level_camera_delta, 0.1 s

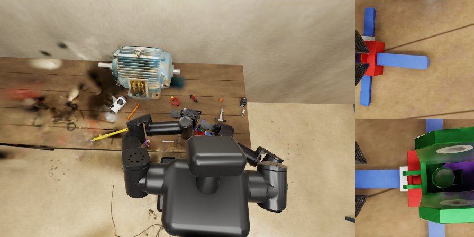R 275 1153 208, 1 100 0, 34 -1 94, 41. L 118 1063 261, 21 98 -4, 28 -2 96, 13. Camera 1179, 0 96 29, 100 0 0

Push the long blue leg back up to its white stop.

R500500500500500500459 L505499498500501499487
